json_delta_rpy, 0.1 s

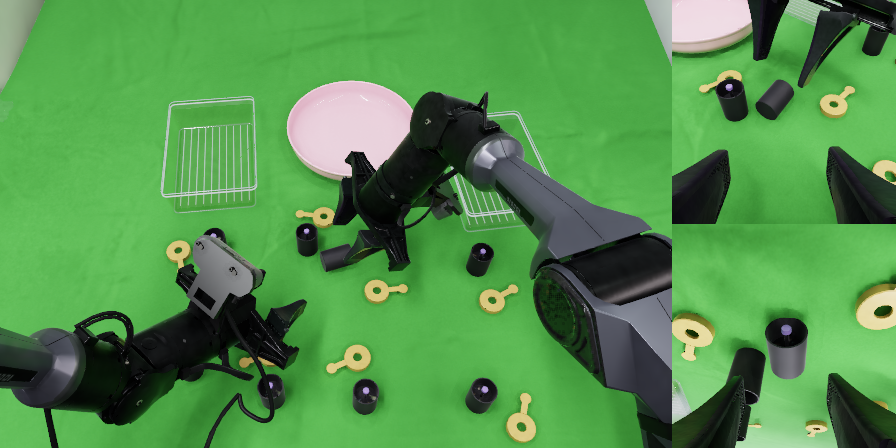R 428 -17 58, -7 45 -89, -93 -36 -11, 49. L 332 65 86, 70 -51 -50, -58 -81 0, 57. Camera 9 -25 688, 57 4 -82, 6 -100 0

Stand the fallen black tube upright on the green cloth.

{"right": {"position": {"x": -1.1, "y": 1.8, "z": -8.2}, "rotation": {"roll": -0.3, "pitch": 0.2, "yaw": 0.4}, "grip": 0.46}, "left": {"grip": 0.56}}
